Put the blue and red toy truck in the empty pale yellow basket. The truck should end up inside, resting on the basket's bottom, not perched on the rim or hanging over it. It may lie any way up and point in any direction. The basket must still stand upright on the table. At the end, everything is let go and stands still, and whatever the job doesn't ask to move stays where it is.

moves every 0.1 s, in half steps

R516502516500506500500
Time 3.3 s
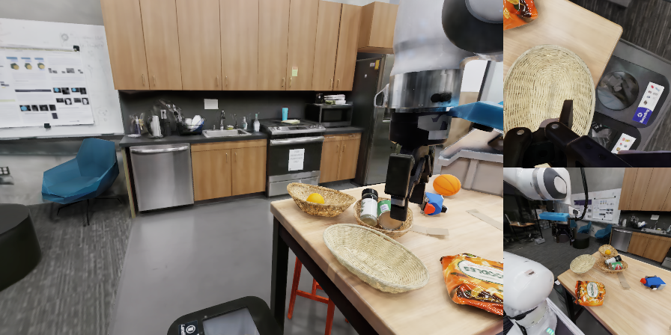C519 R570551339504599491426497433089e645470255

R530504533500510500500
R559508563503520501500
R582510589503528501500
R600514609504534500500
R611518619504536500500
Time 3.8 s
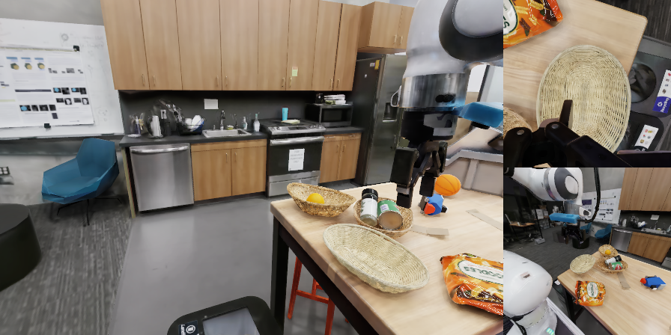C519 R581552351502600491416496446089e642468256

R614520624504536500500
R614520629503536498500
R613516631503536498500
R612516634503538496500
R613516636503538496500
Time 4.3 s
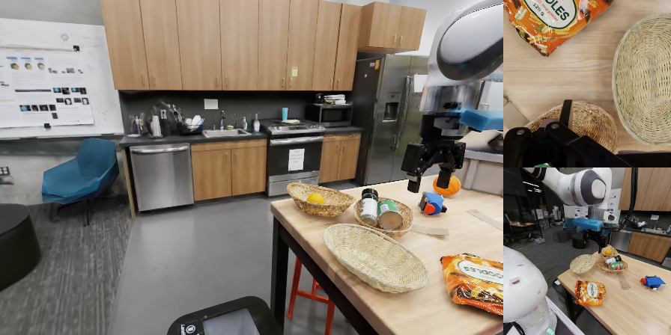C519 R603556373498600493405496469089e635464264

R615518635503538496500
R616520637502538495500
R616522637502538495500
R617524638502540495500
R617526638502540495500
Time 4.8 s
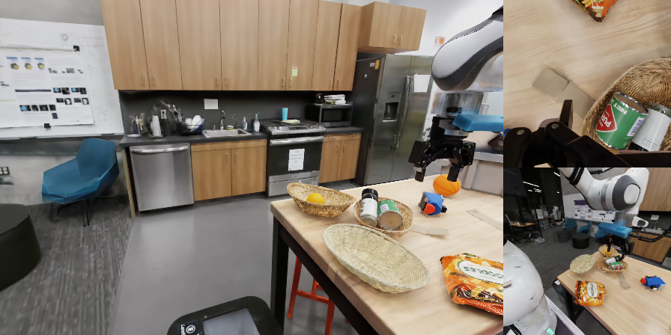C519 R624560395497600496400497493089e630460283

R617528638502542495500
R613530639502542495500
R611532640501542497500
R609534641501542497500
R610540642501544497500
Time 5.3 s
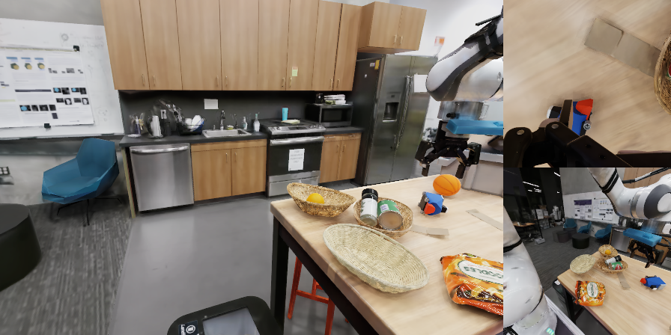C519 R646565417499600498402499518089e627462306

R610544642501544497500
R602550633501540497500
R592552623501536497500
R572548599501530497500
R555540581502524499500
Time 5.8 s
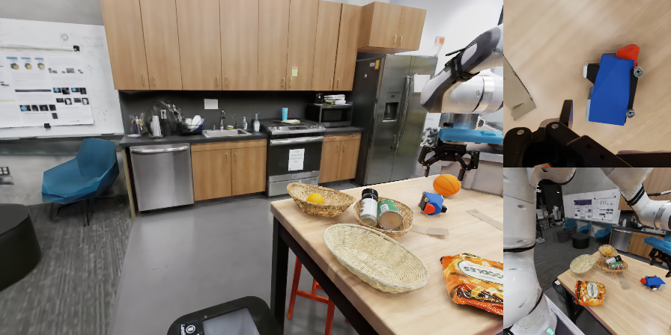C519 R663575436500600498408501540089e626470328

R533524555502516499500
R518508536503510501500
R508498523503506501500
R504492516
R504492511
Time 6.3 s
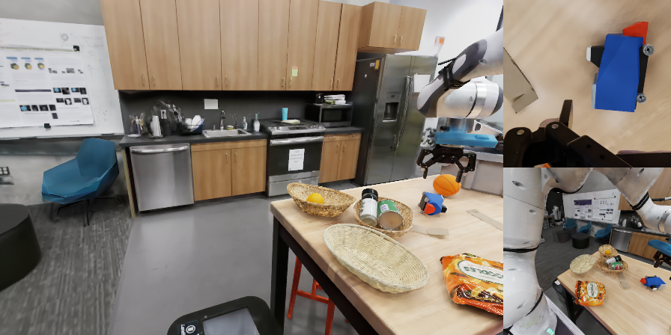C519 R666577441501600499410501543089e626474334

R503494510
R503498505
R502500503
hold
hold
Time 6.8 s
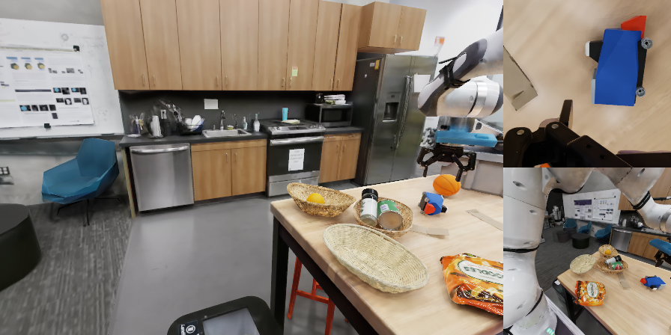C519 R666577442500600500411500545089e626474335

hold
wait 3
R497518506
R494538515
R494570515
R496594514
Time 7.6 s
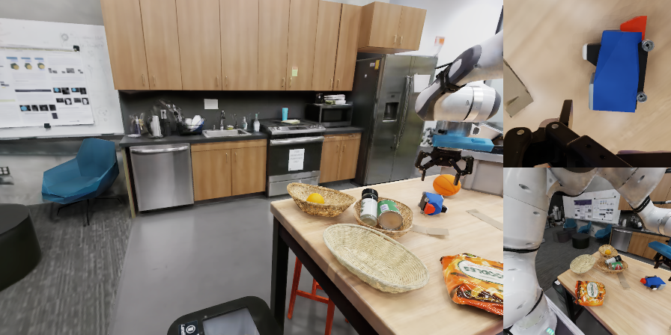C519 R665582443499600498411500546089e626476338

R499596514
R501588511
R501566506
R500546504506498499500
R499526503506496499500
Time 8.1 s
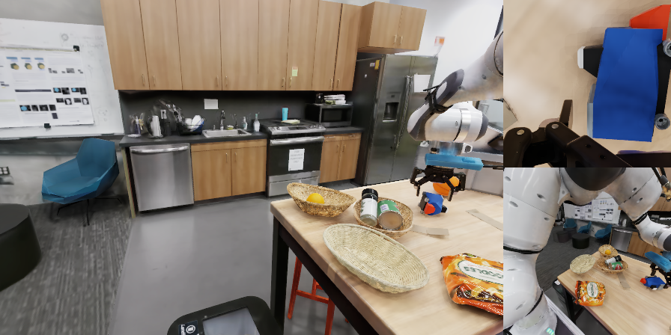C519 R666596444500600497412502547089e626481344

R498516501507496501500
R497510499505496502500
R496508497505496502500
R496506497505496502460
R496506497504496500460
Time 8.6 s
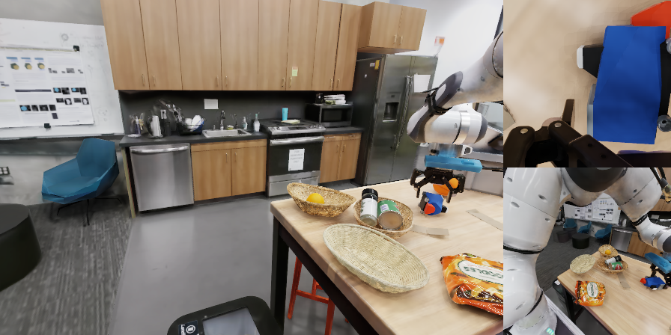C519 R666597444500600497412501547081e626482344

R496506497504496500460
R496506497504494500460
R495506496504496500460
R496506493503496501460
R496506493503498501460
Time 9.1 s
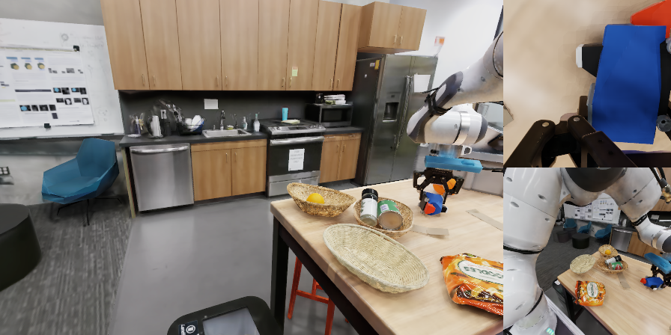C519 R666597445500600499411501546065e626482344

R496506493503498501460
R496506493
R496506493
R496506493
R496506493
R496506493
R496506493
R496506493
R496506493
R496506493
R496506493
R496506493
R496506493
R496486493
R496468493
R496426493500496500490
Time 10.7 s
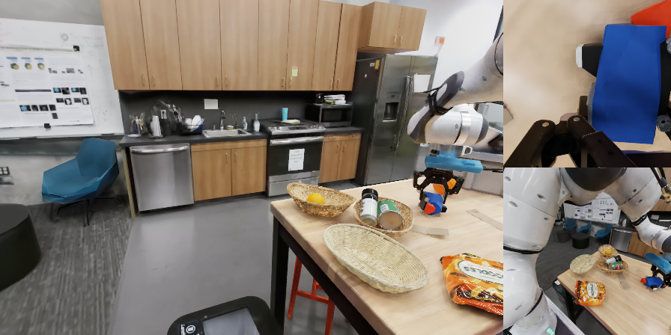C519 R666597445500600500411500546065e626481343

R495388491
R488344484498484501490
R486316476496474500490
R454330448495468498490
R423358424495464496490
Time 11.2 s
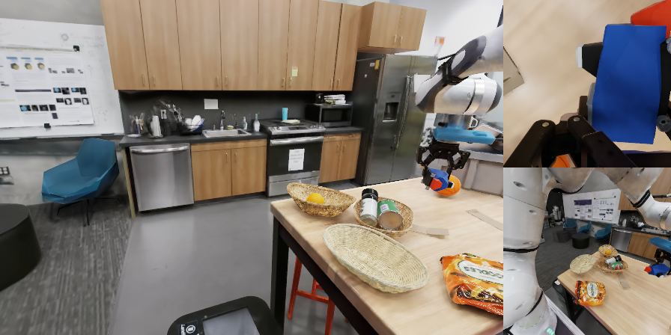C519 R662572444499600502406498535065e626473333

R389412397495464496490
R366456376494462497490
R360482361494462497490
R362490357495462496490
R367490362500462496490
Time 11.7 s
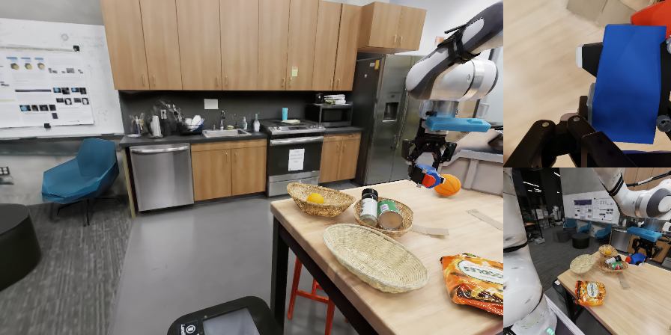C519 R636565426498600498401499511065e624463313

R369488365503464496490
R371488369505466497490
R374488371505466497490
R375488373505466497490
R377488376506468494490
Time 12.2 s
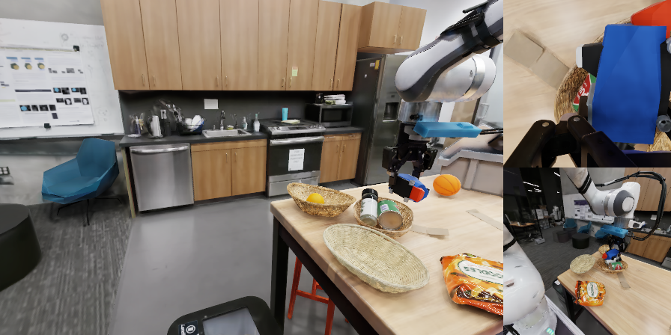C519 R608565404498600497401498486065e625459294

R377488379506468494490
R379488382507468496490
R378492385507468496490
R380496389505468497490
R396522405506472499490
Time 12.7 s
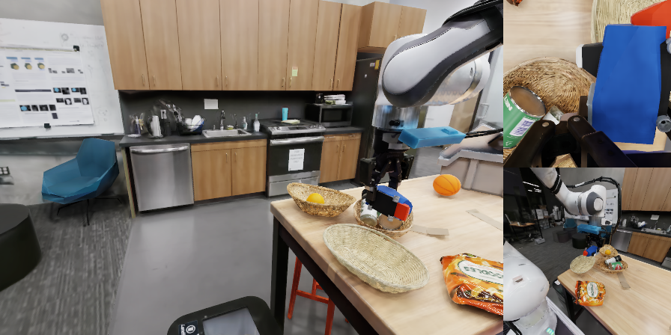C519 R582565383501600498407500463065e627460281

R412546421504476500490
R445558448504482503490
R472560470501488502490
R490538490501494502490
R494518501
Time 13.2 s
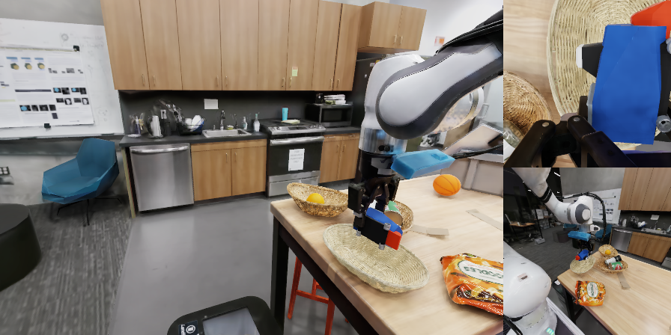C519 R574575373501600499412501453064e627460280

R494502506
R494496506
R494494506
R495494503
R495494503
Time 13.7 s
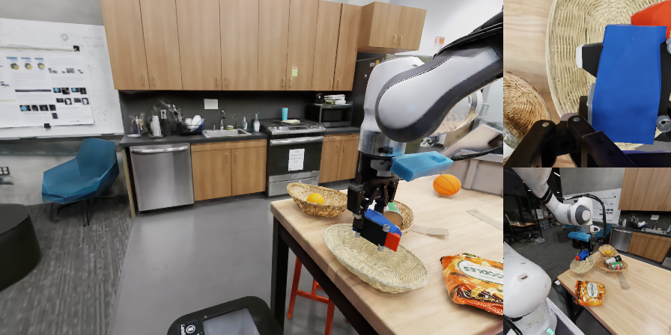C519 R573576374501600500412501452064e627460280

R497494502
R497494504
R499494503
R499496503
hold
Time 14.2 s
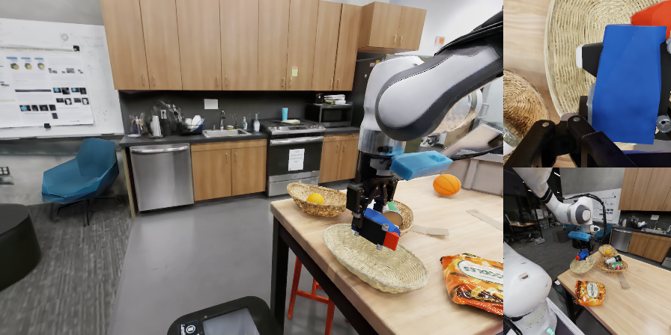C519 R573576374500600500412500452064e627460281

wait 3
R500520500
R501540502
R501568502
R501594502
R502596499
